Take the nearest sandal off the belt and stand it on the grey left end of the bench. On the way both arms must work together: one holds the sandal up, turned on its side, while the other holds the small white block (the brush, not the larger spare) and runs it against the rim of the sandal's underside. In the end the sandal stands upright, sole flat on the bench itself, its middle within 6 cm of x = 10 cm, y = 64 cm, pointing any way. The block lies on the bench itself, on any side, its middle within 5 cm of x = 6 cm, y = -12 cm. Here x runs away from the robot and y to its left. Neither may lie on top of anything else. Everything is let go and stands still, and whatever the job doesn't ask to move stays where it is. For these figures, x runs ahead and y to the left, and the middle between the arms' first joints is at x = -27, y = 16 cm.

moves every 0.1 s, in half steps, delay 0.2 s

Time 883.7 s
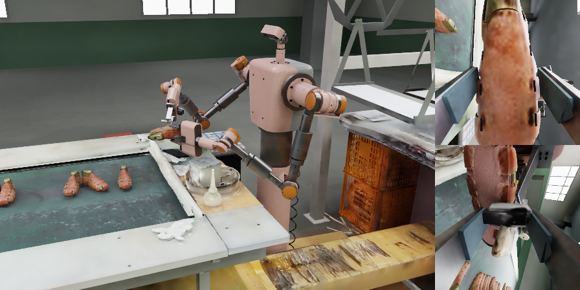C520 R445635696494542410502410457042e480667807 L450643689426501567498400500060e575686635

R477504500
R479504499
R482502497
R484502498
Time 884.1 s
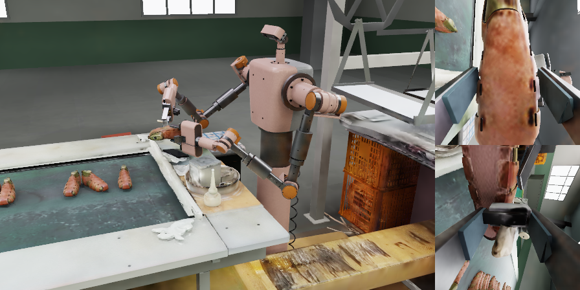C520 R440635696494542410502410457042e478665807 L450643689426501567498400500060e575686635

R485502499
R487502500
R487502500
R488502498
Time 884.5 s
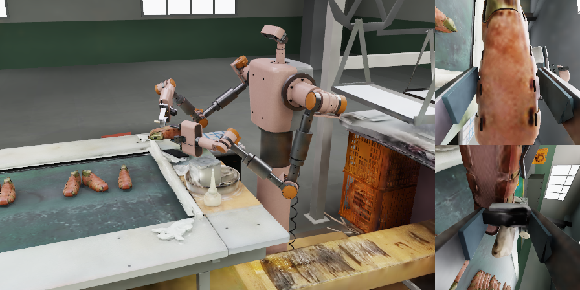C520 R438635696494542410502410457042e478665806 L450643689426501567498400500060e575686635

R488502498
R490502498
R492502499
R492502499
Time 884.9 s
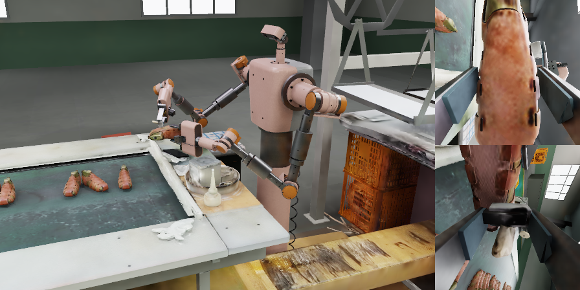C520 R436635696494542410502410457042e477664806 L450643689426501567498400500060e575686635

R492502499
R494502500
R494502500
R494502500
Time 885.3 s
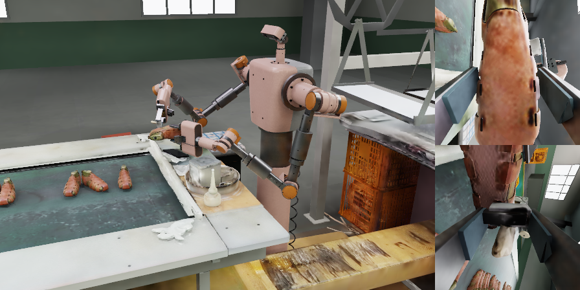C520 R434636695494542410502410457042e477664806 L450643689426501567498400500060e575686635

R494502500
R494502500
R494502500
R494502500
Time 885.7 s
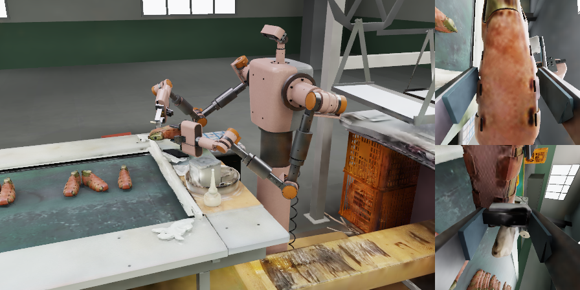C520 R433636695494542410502410457042e476663806 L450643689426501567498400500060e575686635

R494500500
R494500500
R494502500e507502492
R496502499e507504492
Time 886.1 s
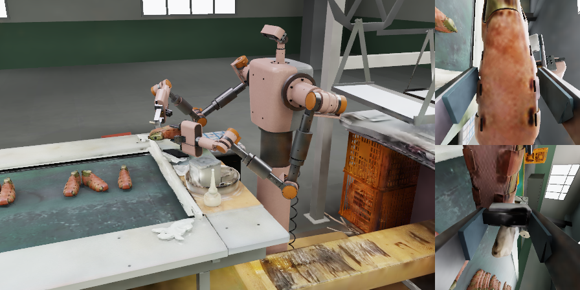C520 R432636695494542410502410457042e476663806 L450643689426501567498400500060e575686635

hold
hold
hold
hold
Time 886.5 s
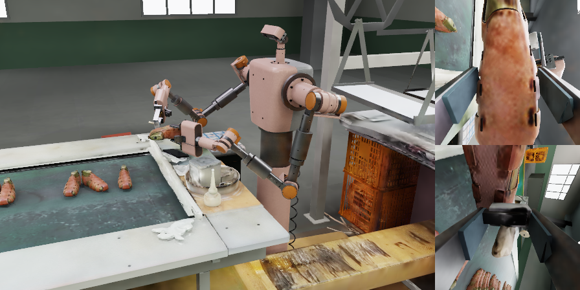C520 R432636695493542410502410457042e477663806 L450643689426501567498400500060e575686634

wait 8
R501496509
R502490518
R509494538505502498490 L502500494497502503490e502492460
R515500552508506495490 L506502485492502504490e502488443
R526516574518512492490 L520502463480508508490
R536532586526516488490 L531502445472512511490
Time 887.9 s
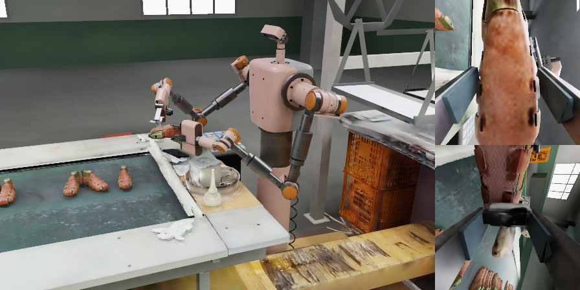C520 R434636702493546411500411454042e476664809 L451642689427501569500400502060e575684627

R546548594535522487490 L545500421462516516490
R553562599540524485490 L553502403454520519490
R557566598540524485490 L558500389449522522490
R557568598540524483490 L560500386447524521490
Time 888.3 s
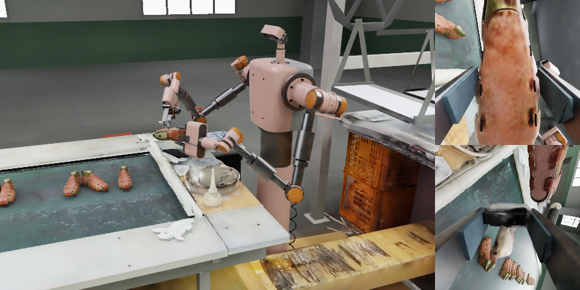C520 R443646721487566426481425436042e475665815 L460642676436512576514405527060e578676606

R557568598543524482490 L563502387448522519490e525434409
R557566598543524482490 L563504389450520520490e531444428
R557566598540524483490e513512500 L568510393452520520490
R558568596540526483490e519518501 L573514397454520519490
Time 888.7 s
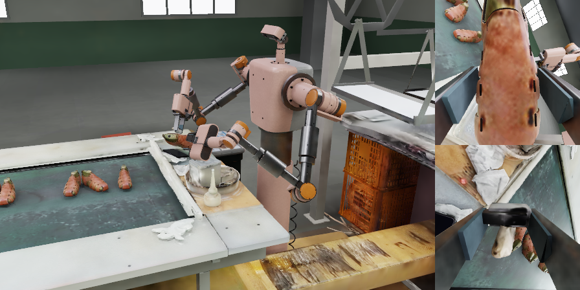C520 R455661741487587453459452423042e476666818 L474643654447532578536425555060e584662585

R560568597541526481490 L579522402458518516490
R560568597541524481490 L581528402458518516490
R554572584534522483490 L582530405458518516490e570476473
R548574571529518485490 L582530405460516515490e570482483
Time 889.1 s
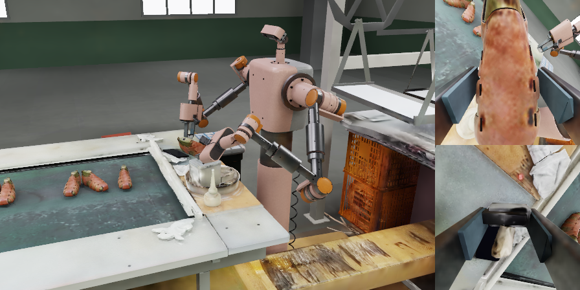C520 R466675762493598482439482423042e479669821 L490647634453549573556453568060e595653575

R538578553521512489490e531528550 L584528407460516515490
R529580536515508493490e530524558 L584528405460516517490
R519572522508502496490 L582538411465514515490
R511564511 L578548416471510510490
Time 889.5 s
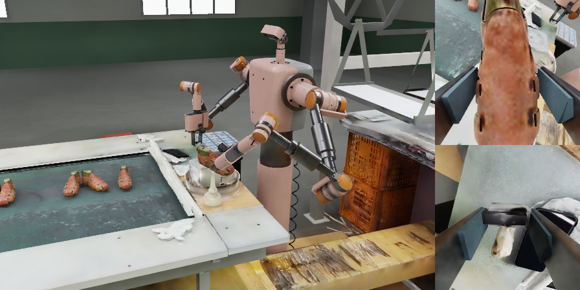C520 R474690773499600499430499428042e486675828 L507653616455563563570482569060e610650572

R507546505 L573562425478506507490e563538536
R505532504 L568574431485504505490e557550549
R501518503 L560588443493500502490
R499510502 L553596449
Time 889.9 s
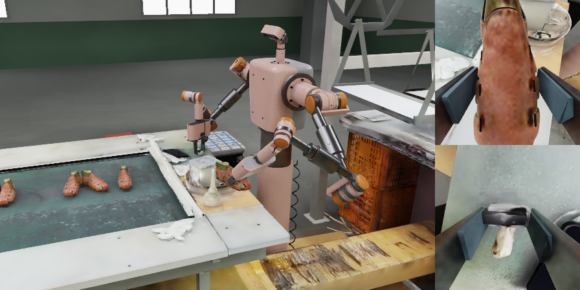C520 R476700774500600499431500428042e490678834 L522664601455571554577500564060e624653577

R500504500500500500514 L542598462
L534596472
R500502500500500500518 L521586484e511538545
R500498500500500500506 L512574492e501536539
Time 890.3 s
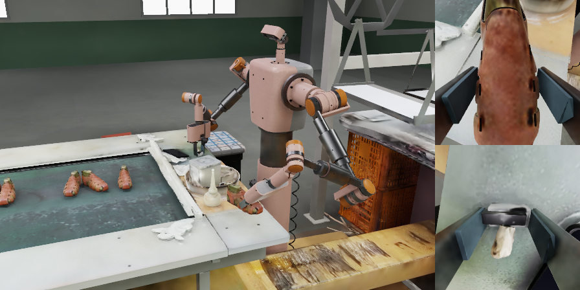C520 R476701774500600499431500428057e491678835 L531684593455571553576501564060e632662586

R500484500 L503556497
R500472500 L503544499
R500450500 L500530500
R501432498 L500520500
